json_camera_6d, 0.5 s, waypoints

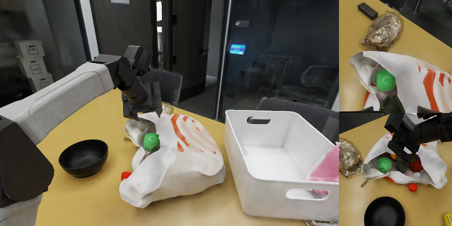R -73 15 627, 16 28 95, 98 -15 -12, 74. Camera 510, -2 -89 -46
{"arm": {"position": [-0.073, 0.015, 0.627], "rotation": [-0.112, -0.946, 0.303, 0.981, -0.153, -0.117], "gripper": 0.074}}

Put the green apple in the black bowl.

{"arm": {"position": [-0.079, 0.038, 0.656], "rotation": [-0.175, -0.906, 0.386, 0.983, -0.185, 0.012], "gripper": 0.074}}
